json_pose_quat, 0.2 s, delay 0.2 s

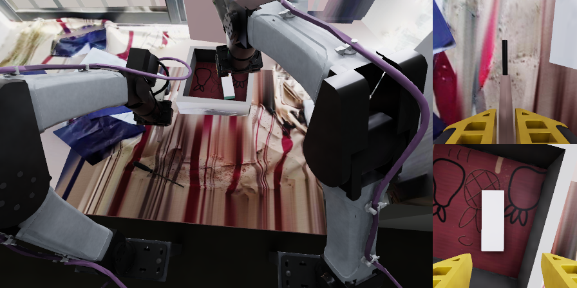R 482 -5 119, 41 7 -91, 22 -98 2, 52. L 364 201 31, 27 -1 -96, -1 -100 1, 10. Camera 54 -5 571, 41 7 -91, 8 -100 -4
{"right": {"position": [0.482, -0.005, 0.119], "rotation": [0.014, -0.971, -0.108, -0.211], "gripper": 0.052}, "left": {"position": [0.364, 0.201, 0.031], "rotation": [0.006, 0.990, -0.004, 0.138], "gripper": 0.010}}

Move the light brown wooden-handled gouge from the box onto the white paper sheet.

{"right": {"position": [0.491, 0.009, 0.100], "rotation": [-0.012, -0.977, -0.097, -0.189], "gripper": 0.051}, "left": {"position": [0.352, 0.202, 0.004], "rotation": [0.002, 0.994, -0.018, 0.109], "gripper": 0.000}}
